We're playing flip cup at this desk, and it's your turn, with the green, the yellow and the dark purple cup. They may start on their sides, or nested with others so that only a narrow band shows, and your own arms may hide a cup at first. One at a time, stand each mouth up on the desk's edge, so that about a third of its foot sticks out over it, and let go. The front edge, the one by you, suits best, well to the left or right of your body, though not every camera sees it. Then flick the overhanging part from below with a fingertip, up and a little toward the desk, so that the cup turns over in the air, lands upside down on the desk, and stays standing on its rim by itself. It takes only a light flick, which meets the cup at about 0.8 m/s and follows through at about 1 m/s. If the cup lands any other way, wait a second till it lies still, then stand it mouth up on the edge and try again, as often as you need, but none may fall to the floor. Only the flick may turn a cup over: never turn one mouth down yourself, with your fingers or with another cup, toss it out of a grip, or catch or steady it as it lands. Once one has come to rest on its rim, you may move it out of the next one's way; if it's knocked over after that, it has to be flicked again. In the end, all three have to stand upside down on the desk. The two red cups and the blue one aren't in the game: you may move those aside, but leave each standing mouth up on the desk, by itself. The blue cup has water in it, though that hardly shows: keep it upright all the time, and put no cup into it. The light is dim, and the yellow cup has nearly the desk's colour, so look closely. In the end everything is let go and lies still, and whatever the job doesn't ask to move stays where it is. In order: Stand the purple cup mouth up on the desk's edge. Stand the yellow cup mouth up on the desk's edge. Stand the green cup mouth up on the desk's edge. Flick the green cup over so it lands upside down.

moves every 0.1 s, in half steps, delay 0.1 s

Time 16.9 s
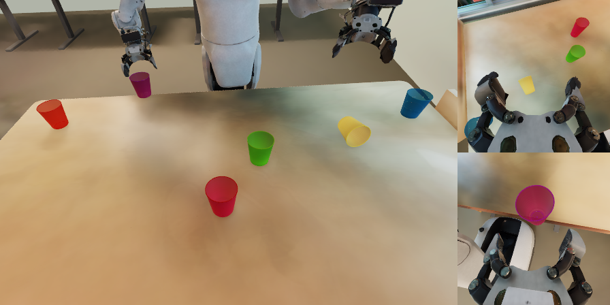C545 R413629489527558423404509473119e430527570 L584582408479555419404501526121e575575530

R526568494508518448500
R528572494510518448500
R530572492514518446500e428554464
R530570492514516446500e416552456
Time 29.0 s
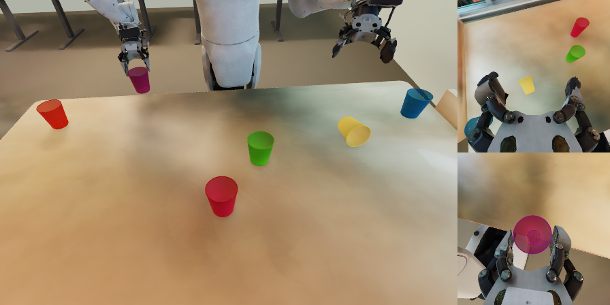C545 R415621475526559423405502469077e366519489 L584582408479555419404501526121e575575530

R500500496
R500500496
R500500496
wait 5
R500512500502500500490
R500524502504500502490
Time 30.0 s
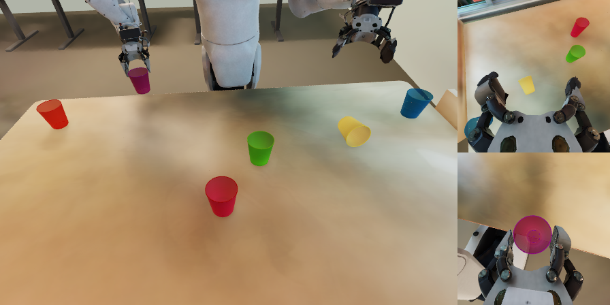C545 R415622475525559423405501470077e366519491 L584582408479555419404501526121e575575530

R500522500
R500516500
R500512500
R498508500
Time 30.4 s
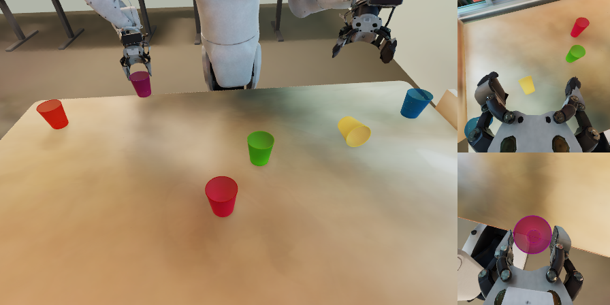C545 R416626475525560424405501470077e366521494 L584582408479555419404501526121e575575530

R498504500
R498504500
R498504500
R498504502
R498504502
R498504502
R496504502
R496504502
R496504502502500500540
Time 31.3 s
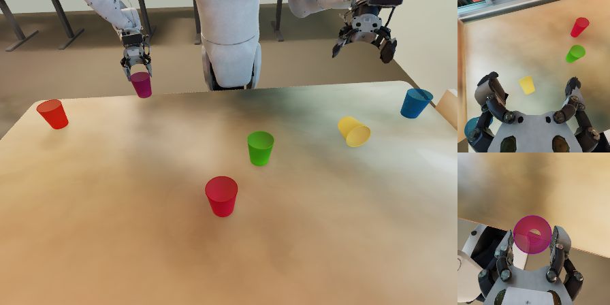C545 R416626475525559423405501470077e365521495 L584582408479555419404501526121e575575530

R498502502502500500540
R498500504500500502535
R498496506500500500515
R490496536
